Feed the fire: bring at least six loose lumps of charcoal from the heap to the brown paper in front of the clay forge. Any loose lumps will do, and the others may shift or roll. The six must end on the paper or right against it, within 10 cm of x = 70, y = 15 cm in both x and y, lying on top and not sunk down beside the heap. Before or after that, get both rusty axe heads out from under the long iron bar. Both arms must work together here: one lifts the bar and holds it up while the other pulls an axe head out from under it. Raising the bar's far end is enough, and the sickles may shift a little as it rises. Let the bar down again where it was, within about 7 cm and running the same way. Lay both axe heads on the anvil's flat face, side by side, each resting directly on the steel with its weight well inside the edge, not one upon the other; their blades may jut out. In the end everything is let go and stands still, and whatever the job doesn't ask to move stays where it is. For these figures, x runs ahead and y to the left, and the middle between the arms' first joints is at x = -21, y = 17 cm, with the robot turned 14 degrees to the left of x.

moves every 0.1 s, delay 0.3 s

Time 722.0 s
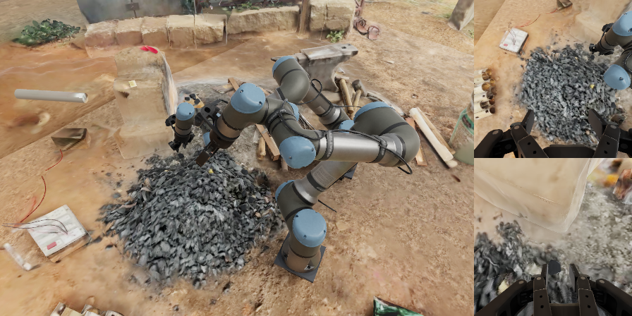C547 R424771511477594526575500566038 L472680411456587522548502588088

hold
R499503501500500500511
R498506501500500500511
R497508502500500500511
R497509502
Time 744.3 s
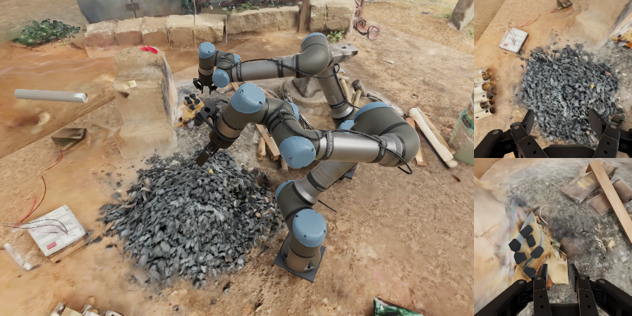C547 R453735588491593535600510500038 L472680411456587522548502588088

R522515534493514502500
R546529568487528503500
R569542595482540504500
R587548604479548506500
R596547601478551507500
R595541588480549506500
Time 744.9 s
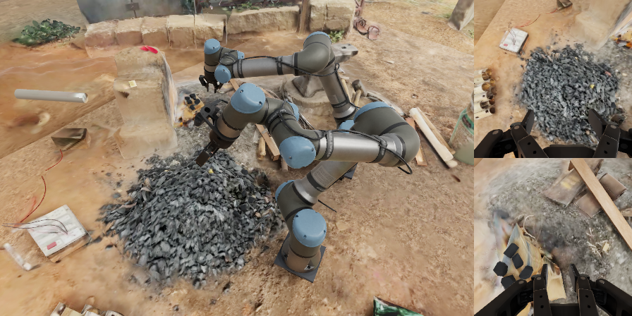C547 R463741603495596526597511478038 L472680411456587522548502588088

R581533569483541505500
R556522543489527503500
R526511519495512502500
R507504504
hold
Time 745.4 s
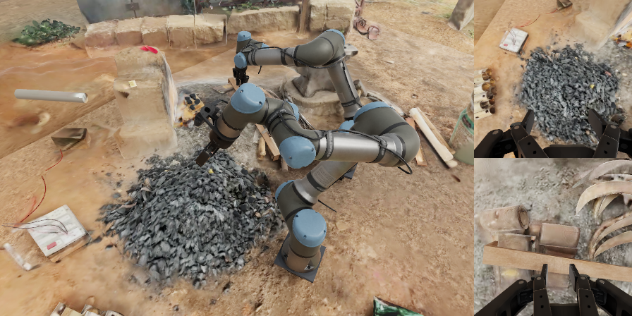C547 R501758643495600499557502418038 L472680411456587522548502588088

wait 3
L497500502
L490499507500502500500
L478499515500504500500
L466499527499506501500
L456503541499508502500
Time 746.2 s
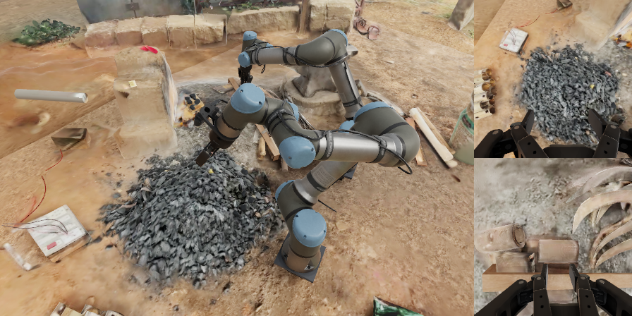C547 R505760646494600497551500414038 L471680411456587522548502588088

L450507558499510502500
L446513577500511502500
L447521598500512502500
L454531620501513503500
L468541640502514503500
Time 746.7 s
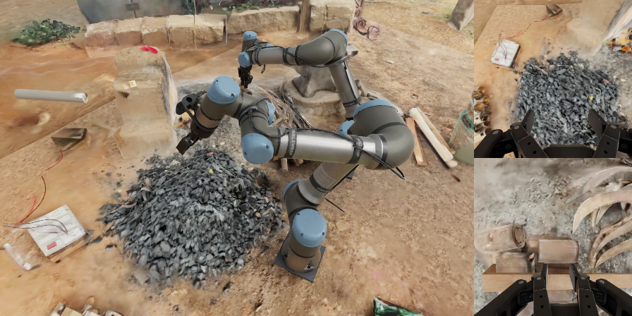C547 R505760646494600497551500414038 L454682428457587526557504582088

L484529597502509502500
L498537606502509502500
L513547625503510503500
L515544613502509502500
L531549613503509502500
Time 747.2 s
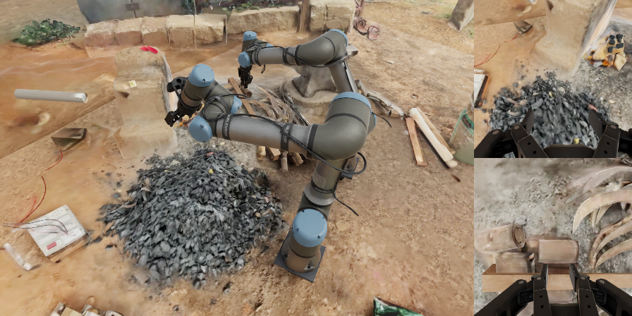C547 R505760646494600497551500414038 L438695477459584535571505570088

L551557623504509502500
L549553611504509502500
L562555601504508501500
L579561601504509501500
L573556591503508500500
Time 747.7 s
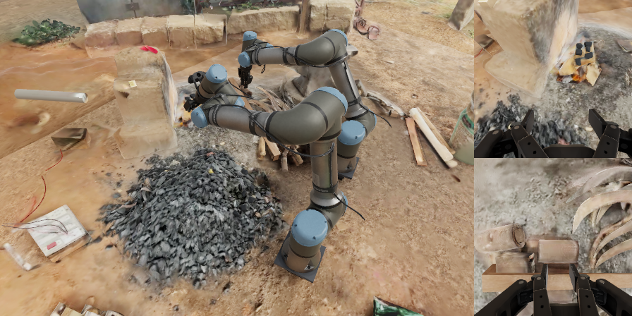C547 R505760646494600497551500414038 L451718533462581545581505559088

L577554574503507500500
L584555568504507500500
L577549560504507500500
L569543545503506500500
L565539537503505500500
